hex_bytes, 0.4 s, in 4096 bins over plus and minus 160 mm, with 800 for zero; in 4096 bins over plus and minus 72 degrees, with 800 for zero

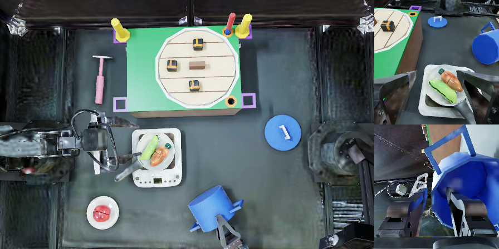R 80 743 -184, -51 0 86, -9 99 -5, 29. L -144 680 33, 87 50 7, 10 -3 -99, 61. Camera 851, -1 99 11, 100 1 0

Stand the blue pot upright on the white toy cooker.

80480C7FC8048017F7FFF800800800800800800000
